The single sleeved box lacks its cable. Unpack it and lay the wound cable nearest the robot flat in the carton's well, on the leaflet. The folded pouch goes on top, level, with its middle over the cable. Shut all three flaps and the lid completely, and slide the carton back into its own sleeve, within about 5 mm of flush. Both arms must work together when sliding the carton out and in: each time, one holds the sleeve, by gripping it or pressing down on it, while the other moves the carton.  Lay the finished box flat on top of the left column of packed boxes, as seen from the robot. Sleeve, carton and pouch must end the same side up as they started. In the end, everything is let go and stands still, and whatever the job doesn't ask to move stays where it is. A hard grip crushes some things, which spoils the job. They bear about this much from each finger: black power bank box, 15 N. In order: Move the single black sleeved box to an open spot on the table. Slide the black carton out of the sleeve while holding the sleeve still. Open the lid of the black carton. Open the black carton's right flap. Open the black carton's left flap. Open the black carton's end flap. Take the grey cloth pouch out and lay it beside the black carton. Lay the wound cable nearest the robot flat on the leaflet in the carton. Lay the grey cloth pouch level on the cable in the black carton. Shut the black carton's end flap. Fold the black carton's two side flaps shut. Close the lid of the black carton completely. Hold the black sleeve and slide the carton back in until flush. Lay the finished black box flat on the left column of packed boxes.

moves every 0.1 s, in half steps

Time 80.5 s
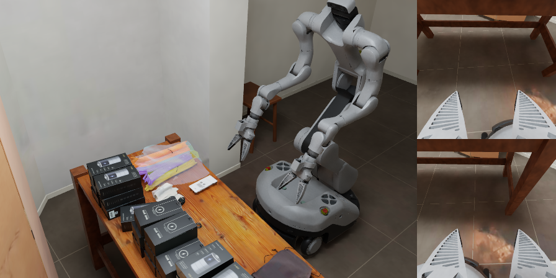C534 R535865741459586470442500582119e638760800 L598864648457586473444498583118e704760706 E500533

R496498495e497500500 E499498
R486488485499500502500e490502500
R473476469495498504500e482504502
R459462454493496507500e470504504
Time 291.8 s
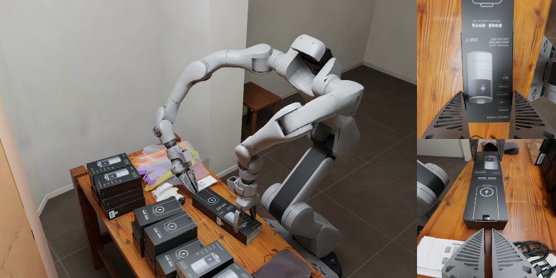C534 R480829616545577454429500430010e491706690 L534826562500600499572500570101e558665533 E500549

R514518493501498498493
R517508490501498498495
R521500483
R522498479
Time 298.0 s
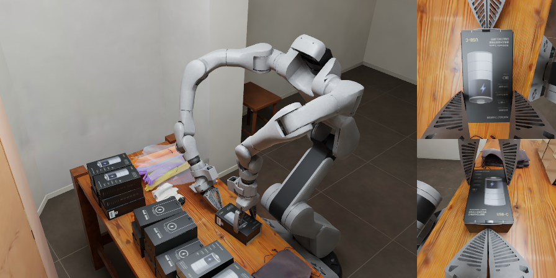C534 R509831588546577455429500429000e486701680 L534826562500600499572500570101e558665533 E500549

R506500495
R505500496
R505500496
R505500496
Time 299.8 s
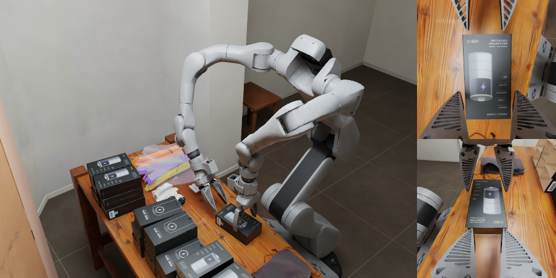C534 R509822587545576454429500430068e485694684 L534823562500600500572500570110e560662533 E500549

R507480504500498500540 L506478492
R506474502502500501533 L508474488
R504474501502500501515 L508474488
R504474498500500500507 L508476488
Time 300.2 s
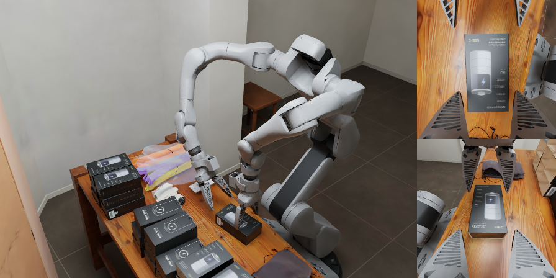C534 R510816586545576454429499429109e485691685 L535819561500600500572500570110e561659531 E500549

R502486501 L506484492
R499496504 L504492493
R500502507 L503498495
R502504508 L503498495
R502504508 L502498497
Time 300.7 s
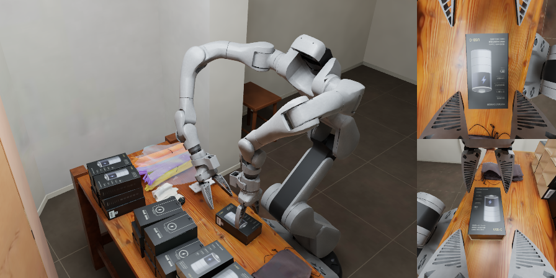C534 R510815586545576454429499430109e485690685 L536817560500600500572500570110e562657531 E500549

R501504506 L502498497
R501502503
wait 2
L495500497502498501500e503500495
L477502491505496506500e511502483
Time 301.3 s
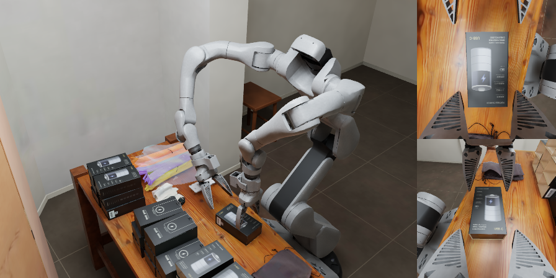C534 R510815587546576454429500430109e485690686 L536817560500600501571500570110e564657529 E500549

L451500483511492512500e524504468
L430496472518488520500e540504452
L419492459521488526500e554506442
L414484449521488529500e567510434
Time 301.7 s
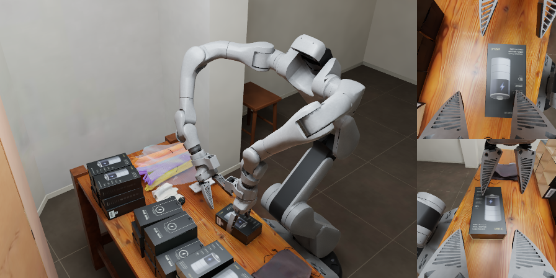C534 R510815587546576454429500430109e485690686 L523817554486598512567500574110e572659520 E500549

L422476440523490530500e581514431
L443472430525494531500e592518432
L467468427523498530500e604522435
L491466431521502529500e610526444
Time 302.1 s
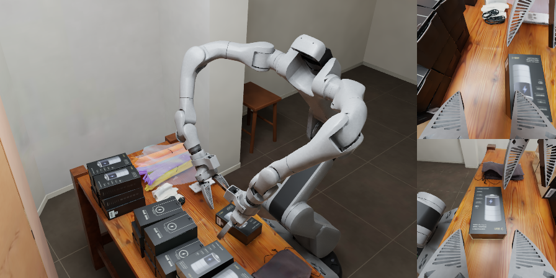C534 R510815587546576454429500430109e485690686 L515812542467590528567501574110e590662508 E500549

L523472438519506525500e615530452
L553478451517512521500e617534463
L577486465515514517500e613534475
L593496481513514513500e607534485
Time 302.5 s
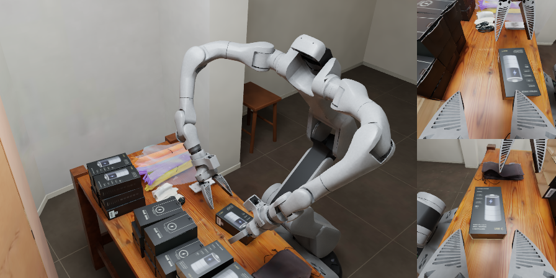C534 R510815587545576454429500430109e485690686 L529809534460582542574502567110e612669501 E500549

L598500494510516510500e598534494
L597504503510516507500e587532501
L586508508509512504500e569526506
L570510511506508502500e550520505
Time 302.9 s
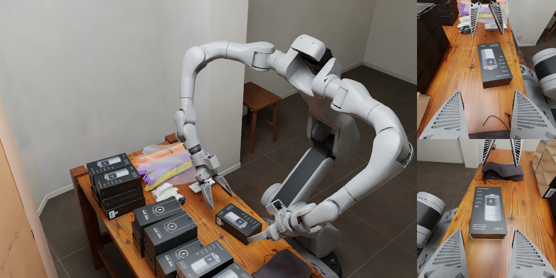C534 R510815587545576454429500430109e485690686 L548810536463577551581500558110e628674501 E500549

L543506508502506501500e531512504
L513500499e513504502
hold
hold
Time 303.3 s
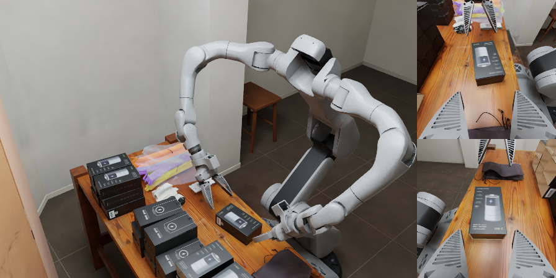C534 R510815587546576454429500430109e485690685 L551811537463577552582500557110e631675501 E500549

hold
hold
R502502489502500501500e497498491
R508502460504504505500e491496467
R521502423506506509500e487492438
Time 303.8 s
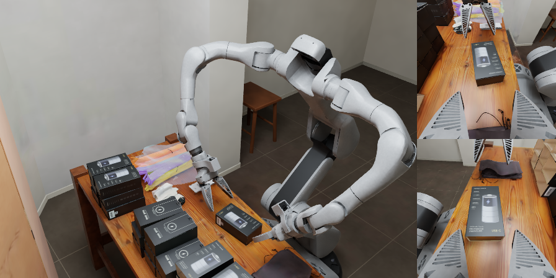C534 R511816582543578455427500432109e484689681 L551811537463577552582501557110e631675501 E500549

R543502408511502512500e485490412
R563506417516498516500e489490396
R578510442519496515500e496488396
R582510469519494515500e503490403
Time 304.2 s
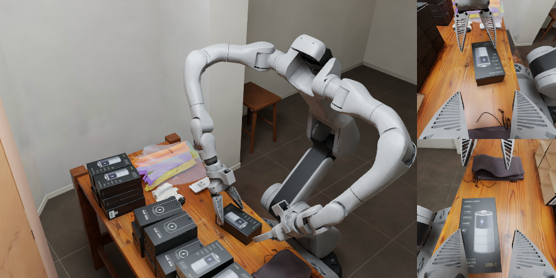C534 R522817567534587463426500433109e482687663 L551811537463577552582501557110e631675501 E500549

R571508488514492515500e506492420
R547504498509492511500e506494448
R523498499504494505500e504498476
R508496496
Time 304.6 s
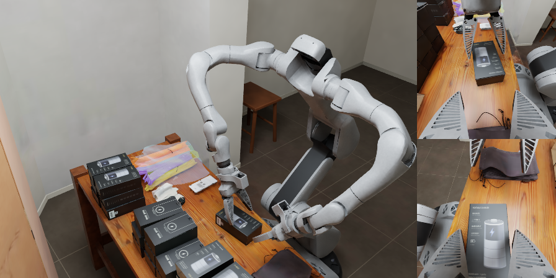C534 R530818567530591470429500430109e483686653 L551811537463577552582501557110e631675501 E500549

R503496495
R503496495
R502496497
R501496496
R501498496
hold
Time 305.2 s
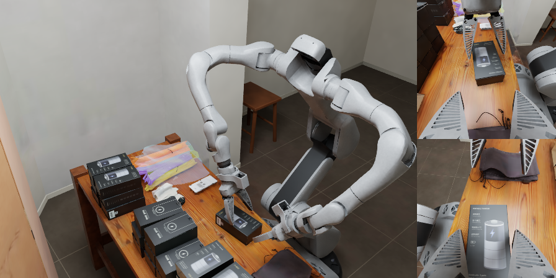C534 R531818566530591470429500430109e483686653 L551811537463577552582501557110e631675501 E500549

hold
hold
R498506499
R500510500
R502512501
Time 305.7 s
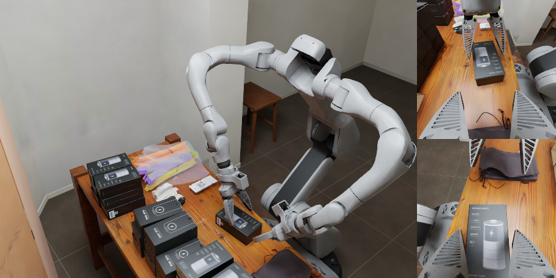C534 R530819566530591470429500430109e483687653 L551811537463577552582501557110e631675501 E500549

R502514501
R502514501
R502514504
R502512504
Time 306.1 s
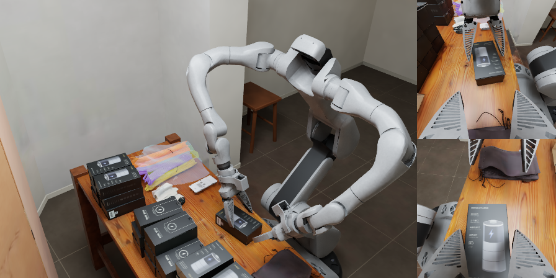C534 R530820566530590470429500430109e484688653 L551811537463577552582501557110e631675501 E500549

R502512504
R499512504
R499510504
R501510506
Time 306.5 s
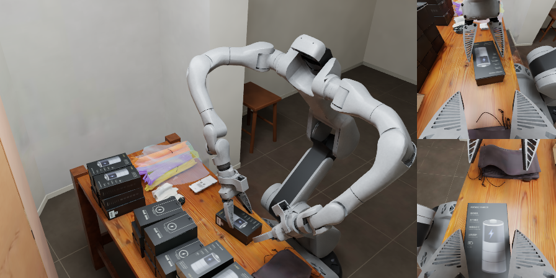C534 R530822566530590470429500430109e484689652 L551811537463577552582501557110e631675501 E500549

R502510504
R502510504
R501510506
R499508504
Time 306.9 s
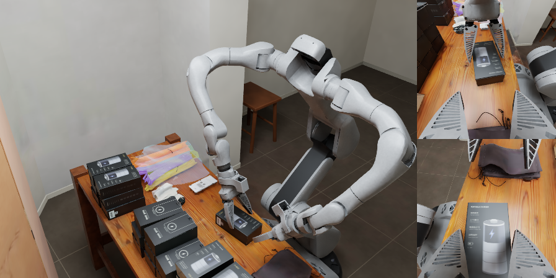C534 R530823566530590470429500430109e484690652 L551811537463577552582501557110e631675501 E500549

R499510504
R502510504
R502510504
R499510504
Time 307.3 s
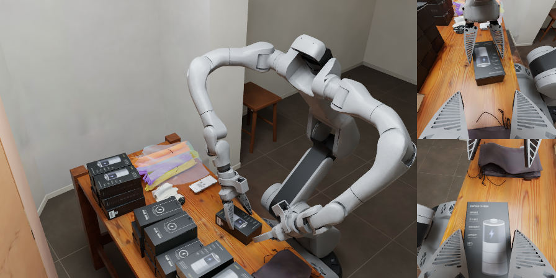C534 R530824566530590470429500430109e484691652 L551811537463577552582501557110e631675501 E500549

R501510506
R501508506
R502506504
R502504504
R501504506
R499504504
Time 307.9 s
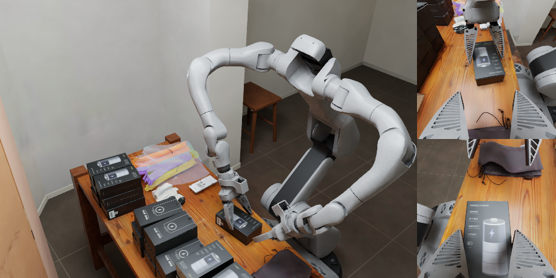C534 R530824566530590470429500430109e484691652 L551811537463577552582501557110e631675501 E500549

R501502503500500500495
R502502501500500500495
R502502501500500500495
hold
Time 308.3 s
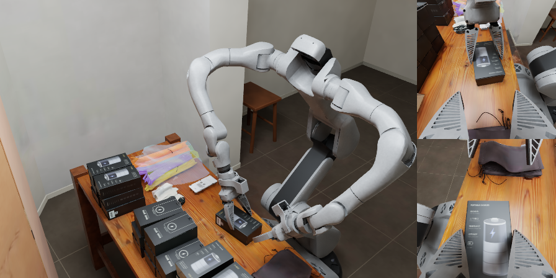C534 R530825566530590470429500430103e484691652 L551811537463577552582501557110e631675501 E500549

hold
hold
R500500500500500500495
R500500500500500500495
R500500500500500500495
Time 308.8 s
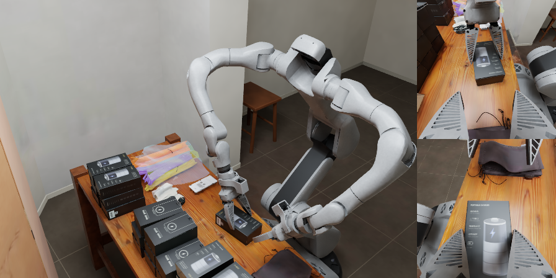C534 R530825566530590470429500430102e484691652 L551811537463577552582501557110e631675501 E500549

R500500500500500500508
hold
hold
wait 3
R493476496e498484503
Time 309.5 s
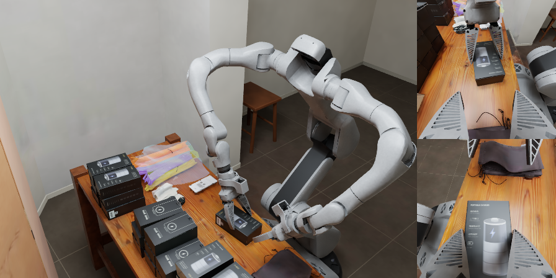C534 R530824566530590470429500429102e484689653 L551811537463577552582501557110e631675501 E500549

R483416486500504500500e492444512
R475340476e490394525
R479288478e497360537
R490282493e507356546
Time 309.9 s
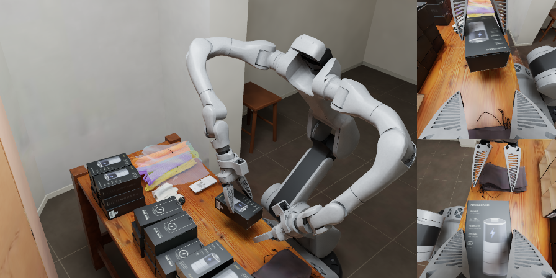C534 R530794565531590470428502431102e483672657 L551811537463577552582501557110e631675501 E500549

R503312507498498503500e515376549
R505376511e514418536
R499444504e509462518
R498482499
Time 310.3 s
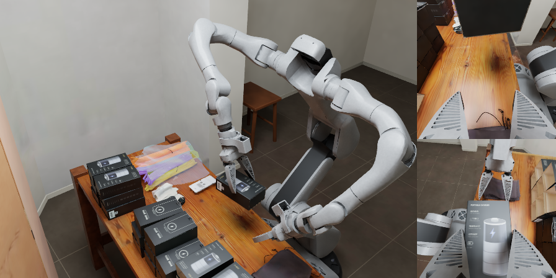C534 R530774566530591470429500430102e485657663 L551811537463577552582501557110e631675501 E500549

R501492498
R501494498
R501494498
R501494498
R501496498
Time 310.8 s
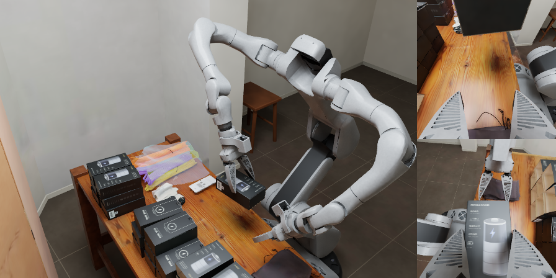C534 R530773566530591470429500430102e485657663 L551811537463577552582501557110e631675501 E500549

hold
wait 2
R492500494500502500500e499502502
R467498478497510501500e499506502
R430498457496524502500e496510502
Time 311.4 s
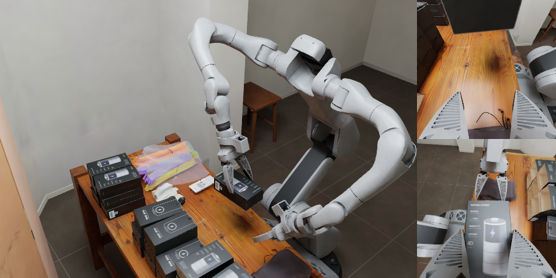C534 R526772563528590467425499434102e485658663 L551811537463577552582501557110e631675501 E500549

R395498441493538503500e494516501
R361496434493546503500e494522501
R330494438493554503500e494526501
R303494448495562504500e494530501
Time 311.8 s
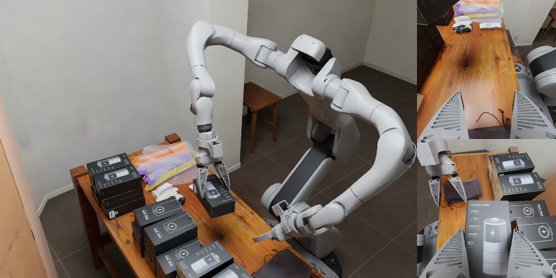C534 R496770550513589456407495463102e484661663 L551811537463577552582501557110e631675501 E500549

R282496468495568504500e493534503
R272498495496572502500e492536504
R267500526497576501500e494536505
R272504555498576499500e494536505
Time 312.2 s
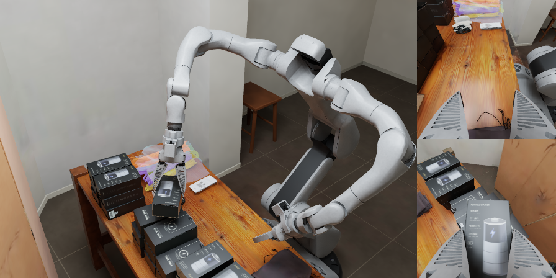C534 R451768551487587453401494515102e483668664 L551811537463577552582501557110e631675501 E500549

R281510584499574497500e496538507
R300512606501572496500e497536505
R323516622502570494500e497536505
R348518631503566492500e498534503
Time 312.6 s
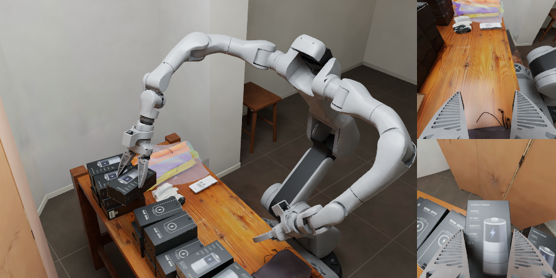C534 R412769571469588464421497561102e482674665 L551811537463577552582501557110e631675501 E500549

R377520634503558492500e499532504
R403520628503552492500e500528507
R426520616502544494500e498524506
R445516595502534494500e499520504
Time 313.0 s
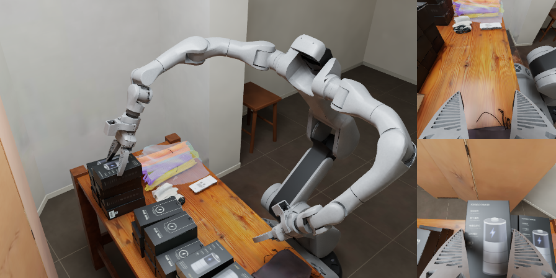C534 R394771595463590476446500584102e482679667 L551811537463577552582501557110e631675501 E500549

R462512573501526496500e499516502
R480510544502516497500e500510500
R493508522501506498500e500506500
R499508509
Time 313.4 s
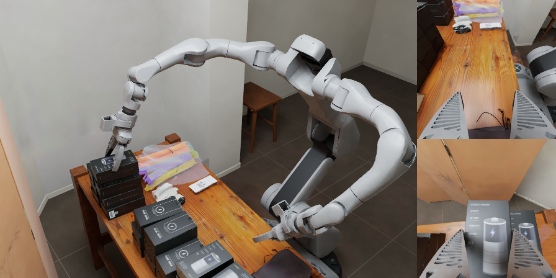C534 R391772602463591480454501589102e482681667 L551811537463577552582501557110e631675501 E500549

R501506506
R498504506
R497504505
R495504504
